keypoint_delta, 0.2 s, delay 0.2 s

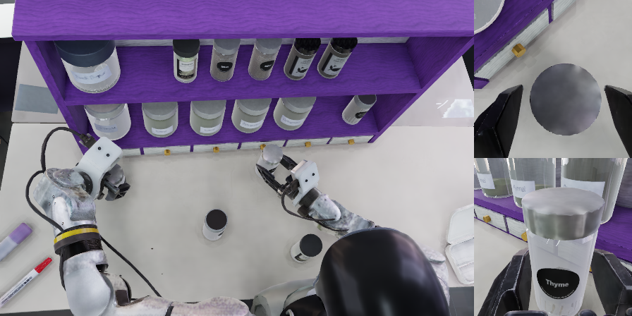R 174 786 341, -67 15 72, 73 -1 68, 42. L -140 786 291, 35 82 46, 81 -1 -59, 65. Camera 859, 12 91 40, 99 -13 0

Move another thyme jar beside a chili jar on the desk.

R481443492549497547491498486 L504506504500502496493501502
